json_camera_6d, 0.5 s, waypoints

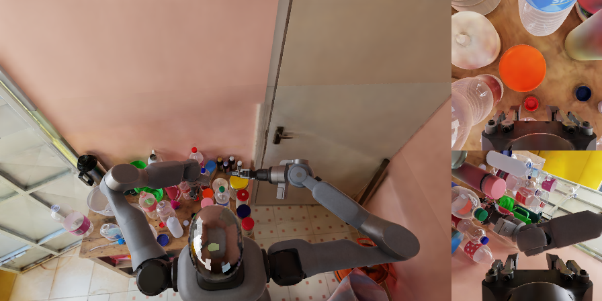R 24 99 1113, -86 2 51, -50 -16 -85, 45. L -162 253 1462, -1 55 83, -28 80 -53, 41. Camera 1407, -2 -56 -83
{"right": {"position": [0.024, 0.099, 1.113], "rotation": [-0.062, 0.987, -0.146, -0.504, -0.158, -0.849], "gripper": 0.045}, "left": {"position": [-0.162, 0.253, 1.462], "rotation": [0.959, 0.239, -0.152, -0.283, 0.798, -0.532], "gripper": 0.041}}

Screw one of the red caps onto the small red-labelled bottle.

{"right": {"position": [0.020, 0.097, 1.109], "rotation": [-0.030, 0.992, -0.121, -0.510, -0.120, -0.852], "gripper": 0.045}, "left": {"position": [-0.163, 0.255, 1.469], "rotation": [0.959, 0.242, -0.150, -0.284, 0.799, -0.529], "gripper": 0.041}}
